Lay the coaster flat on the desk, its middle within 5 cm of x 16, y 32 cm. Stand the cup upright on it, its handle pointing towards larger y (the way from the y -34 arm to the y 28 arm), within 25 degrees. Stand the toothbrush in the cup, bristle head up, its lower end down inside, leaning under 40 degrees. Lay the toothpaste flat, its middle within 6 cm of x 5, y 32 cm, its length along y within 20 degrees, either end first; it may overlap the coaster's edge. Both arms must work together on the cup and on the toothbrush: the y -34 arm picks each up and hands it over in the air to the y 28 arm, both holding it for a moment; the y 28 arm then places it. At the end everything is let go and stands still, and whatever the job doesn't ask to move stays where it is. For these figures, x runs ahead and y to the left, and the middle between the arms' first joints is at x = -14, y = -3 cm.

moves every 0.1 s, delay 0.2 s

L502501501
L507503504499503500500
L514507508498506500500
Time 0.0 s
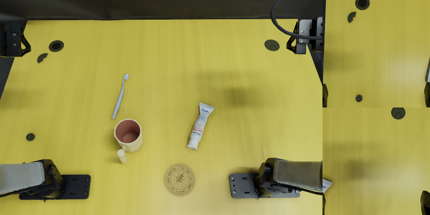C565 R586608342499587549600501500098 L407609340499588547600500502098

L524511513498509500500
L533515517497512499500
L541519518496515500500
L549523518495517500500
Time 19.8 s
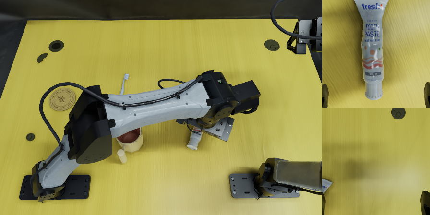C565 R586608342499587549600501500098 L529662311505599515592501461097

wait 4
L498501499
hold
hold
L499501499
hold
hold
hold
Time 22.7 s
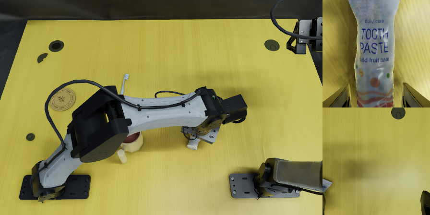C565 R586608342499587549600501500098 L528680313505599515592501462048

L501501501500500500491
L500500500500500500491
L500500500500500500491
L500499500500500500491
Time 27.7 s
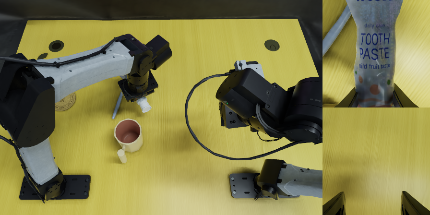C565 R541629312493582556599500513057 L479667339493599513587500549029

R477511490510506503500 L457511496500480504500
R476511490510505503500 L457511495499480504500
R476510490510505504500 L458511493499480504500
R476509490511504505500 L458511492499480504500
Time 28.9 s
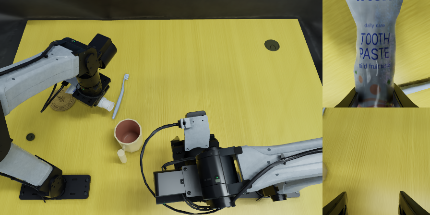C565 R514644296490568572599497516053 L445667335488599508544498590029

R468503487512499507500 L466512471497481504500
R466501486511499509500 L467512470497481504500
R465500485511498509500 L467513469496481504500
R465500485511498509500 L467515468495481504500
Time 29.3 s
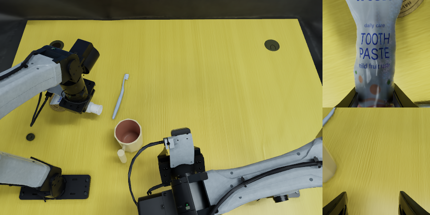C565 R507650291489562578598494518053 L435667329487599507526497596029

R465501484511498508500 L471522470495483504500
R465502484511497508500 L474527472495485504500
R465502483511497508500 L480532477495489504500
R465502483511497508500 L485534482495492504500
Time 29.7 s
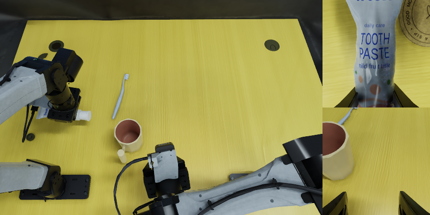C565 R496654285485553583598494521053 L426670321486599503506498600029

R465502483511497508500 L490529485495495504500
R466503483511496508500 L491525485494497504500
R467505485511496507500 L492520486493498504500
R467506487511496507500 L492517486493498504500
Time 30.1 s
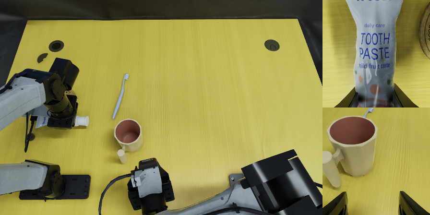C565 R487658281481547586597495524053 L424675320486599505501496600029

R470509495509497506500 L492515486493498504500
R473511502508497506500 L492514486493498504500
R480507506506498505500 L493514487493499504533
R487503509506498501500 L493514487493499504533
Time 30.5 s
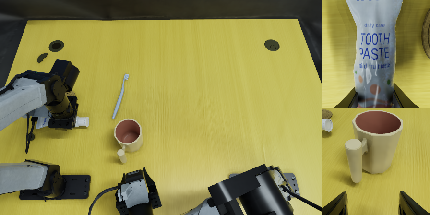C565 R478665277476539589596498527053 L424676320486599504501496600029

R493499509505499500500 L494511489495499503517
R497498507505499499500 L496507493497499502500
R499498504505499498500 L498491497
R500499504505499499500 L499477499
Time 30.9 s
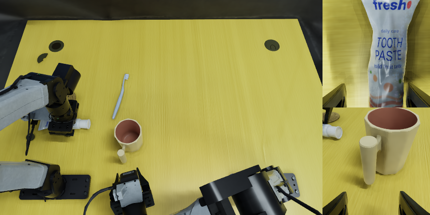C565 R475666279474538589596500528053 L422680316483599499500501600061

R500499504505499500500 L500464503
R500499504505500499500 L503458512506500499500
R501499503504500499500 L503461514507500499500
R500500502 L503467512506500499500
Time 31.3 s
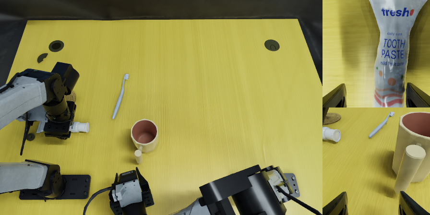C565 R474666279474537589596499528053 L421674313481598493500507600061

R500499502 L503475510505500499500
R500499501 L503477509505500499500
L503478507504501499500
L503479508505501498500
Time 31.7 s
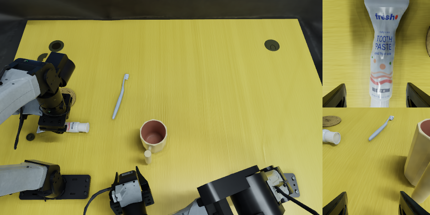C565 R474665280474534590596498529053 L421666315481598495499505600061

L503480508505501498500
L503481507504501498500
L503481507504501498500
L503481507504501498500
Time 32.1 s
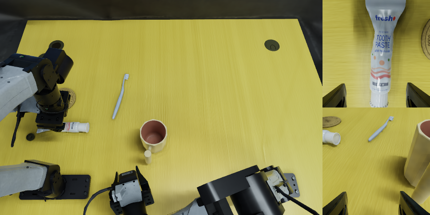C565 R474665280474534590596498529053 L422662315481598495499505600061

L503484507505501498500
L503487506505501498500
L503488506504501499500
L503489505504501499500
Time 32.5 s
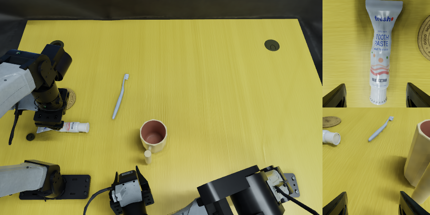C565 R474665280474534590596498529053 L422660315481598495499504600061

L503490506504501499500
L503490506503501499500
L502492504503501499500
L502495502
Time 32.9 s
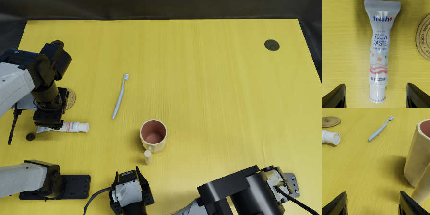C565 R474665280474534590596498528053 L422659316482598497499503600061

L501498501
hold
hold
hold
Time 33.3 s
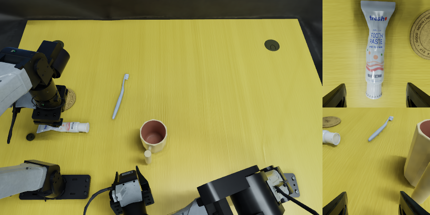C565 R474665280474534590596498528053 L422658317482598499499501600061

hold
R505501500
R510502500
R520503501
R527502502
R529498501
R528493497498499505500
R524492499497499506500
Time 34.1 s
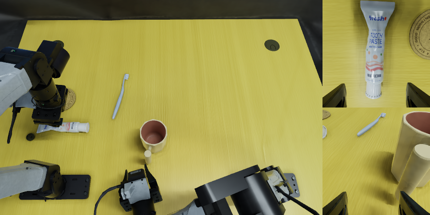C565 R482670282477534591596492527053 L422658317482598499499501600061

R522495502497499506500
R512498510497499506500
R503499515498499505500
R498499519
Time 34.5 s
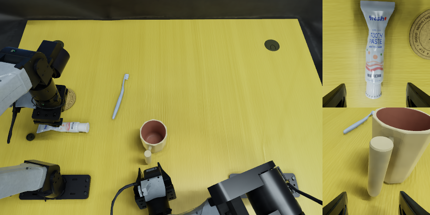C565 R490671283475534591596497527053 L422658317482598499499501600061

R497498524501499497500
R498496520502498495500 L502498503500502500500
R499494516503498495500 L503495505500504500500
R499492509502498496500 L506490512500510500508
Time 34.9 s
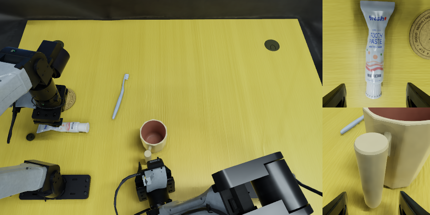C565 R489674290475536590596501526053 L422657317482598500499500600061

R500491505502498498500 L509487517500514500508
R500490502 L512484522500518501510
R500489502 L512483522500520501507
R500489502501499502460 L513483522500522501509
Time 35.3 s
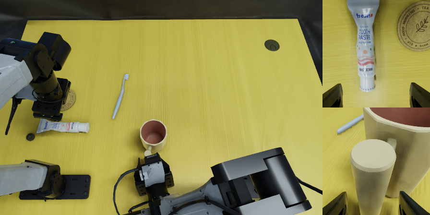C565 R489675291475536590596497528053 L424654322483598502508499600070

R500489502501499502460 L513483522500522502506
R500490501501500502469 L514483522500523502509
R500494501501500501482 L514483522500523503506
R499495501501500501482 L515483520500524503508
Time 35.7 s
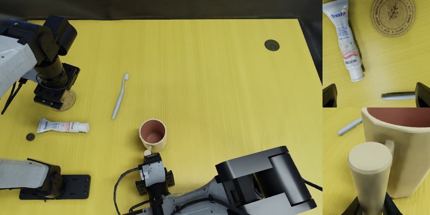C565 R489673292474536590596497529019 L429646331484598507532498595083

R499496501501500501482 L516483520500524503506
R500497501 L517483518500524503507
L519483517501524503505
L521484515501524503505
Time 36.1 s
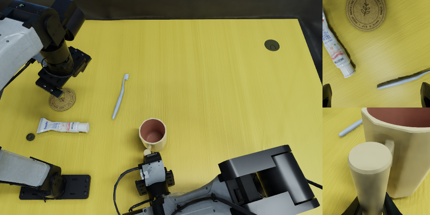C565 R489673292474535590596498529019 L435640338486598512553498584092

L523485512501524503500
R500494500 L525487508500524503500
R500490500 L527489504500524503500
R496481502 L529492499501524503500
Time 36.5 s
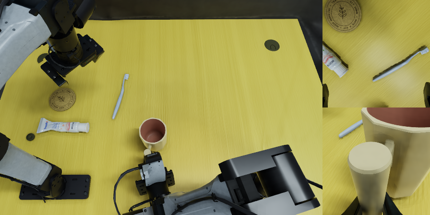C565 R489672292474535590596498529019 L442635342488598516571497571096

R493474504500501500490 L529495494501524503500
R485474508500503500490 L527498488501524503500
R475475510499503502490 L525500485501524503500
R470480512499504502490 L522503481501524503500
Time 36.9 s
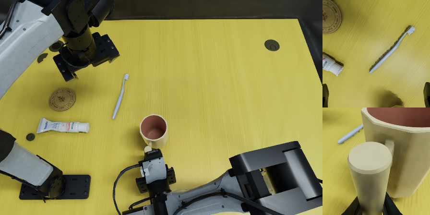C565 R489667293475535590596496528019 L453632341491598519587498550096

R471486513500504500490 L520505477501524502500
R470492513500503499490 L516508473502524502500
R470499514500503497490 L515509471502523502500
R471500514500502496490 L512511470501522502500
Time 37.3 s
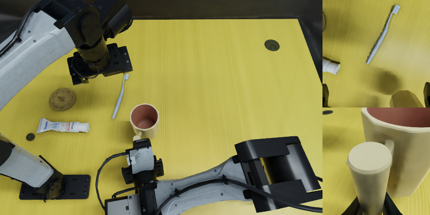C565 R481659298479534592597501522019 L461632335495598522597499526096

R472500512500501497490 L510511474501519502500
R478502508499500496490 L506510479500515502500
R480503506499500497490 L504509482500512502500
R481504505 L503509484501510501500
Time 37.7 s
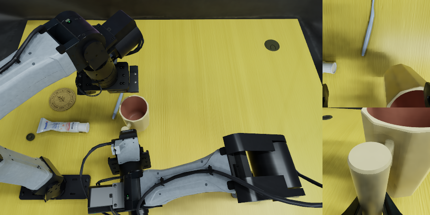C565 R473656304483534593598500519019 L467635326500597524600500501096

R482505505 L503508486501509501500
R483506504 L501507487501507501500
R484507502 L500507489500506501500
R486507501 L499506492500504501500
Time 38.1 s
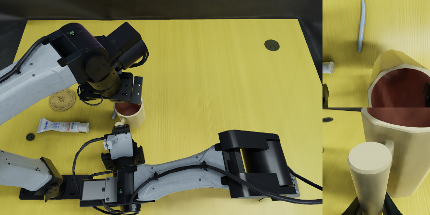C565 R470655306483533593598499518019 L469636322501597524600500492096

R486507501 L499506492501504500500
R485507501 L500506491501505500500
R484507501 L500506490500505500500
R485507500 L500506492500504500500
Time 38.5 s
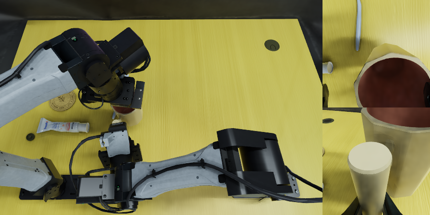C565 R469655307484533593598498518019 L470637320502597524599501487096

R487507499 L501507492499503500500
R488507499 L502506492498503500500
R488506499 L502506491498503500500
R488507499 L502506492498503499500
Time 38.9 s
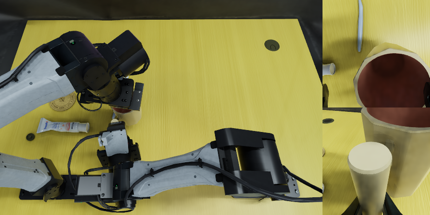C565 R468655307484533593598498518019 L469637320501596526599502486096

R488507499 L502506491498503499500
R490505499 L504506492497503498500
R493503499 L506504492497503498500
R495501499 L508503492496503497500
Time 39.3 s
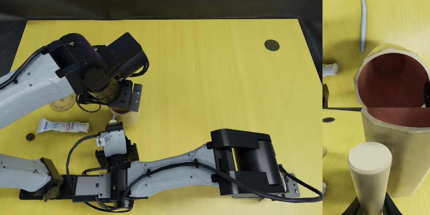C565 R467656307484534593598498518019 L468638320499596528599505486096

R496500499 L508502492496502497500
R496500499 L508503492496502496500
R496499499 L508502493496502496500
R499499499 L501502497
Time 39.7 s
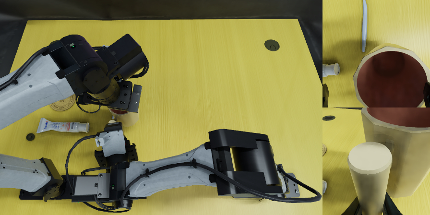C565 R465657307483535592598498519019 L470638319502597526599502484096

R502503499 L494500504502498502500
R502503499 L493500506503498503500
R502503499 L494499506503498502500
R503503499 L494499506503498502500
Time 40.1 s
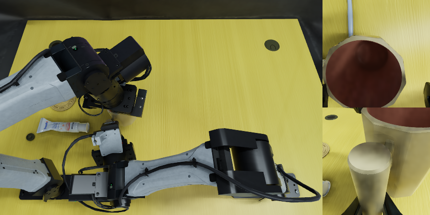C565 R464656307483535592598498520019 L471639316505597522598499482097

R503502500 L495499505503498502500
R503503500 L496499504502498502500
R503502500 L497498503
R503503500 L498499502
R503502501 L499499502
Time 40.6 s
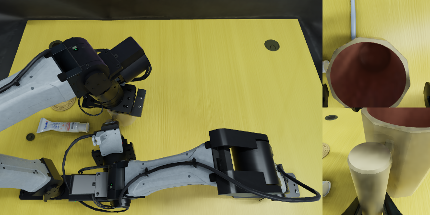C565 R464656307483535592598499519019 L471639317503597524598501482097

R503502501
R502502500
hold
hold
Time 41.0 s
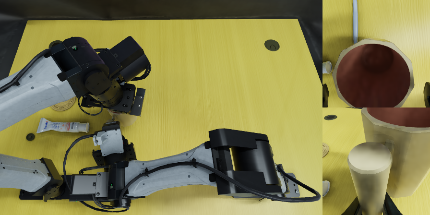C565 R465656307483535592598499519019 L470639318503597524598501483097

hold
L500502501
L499505503
L498513504
L499518504
L498517501
L499515500
